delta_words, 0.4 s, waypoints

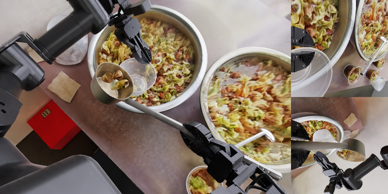R 117 582 76, -60 40 69, 19 -77 61, 20. L 4 709 352, 50 65 -58, -51 -32 -80, 9. Camera 962, 0 96 28, 100 0 0

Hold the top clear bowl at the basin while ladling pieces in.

R right 0 close 20 L right 33 down 6 near 36 tipnear 3 cw 9 tipleft 2 close 9
